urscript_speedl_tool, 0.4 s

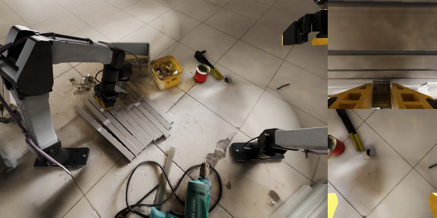R 422 248 368, -3 87 49, 100 1 5, 94. L -273 518 289, -38 81 -44, 75 -1 -67, 18. Camera 559, 1 88 47, 100 -1 0

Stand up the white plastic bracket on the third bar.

speedl(in_tool([0.000, 0.000, 0.000, 0.00, 0.00, 0.00]), a=5) # right
rq_move(0) # right
speedl(in_tool([-0.022, -0.002, -0.013, 0.00, -0.06, 0.00]), a=5) # left
rq_move(175) # left
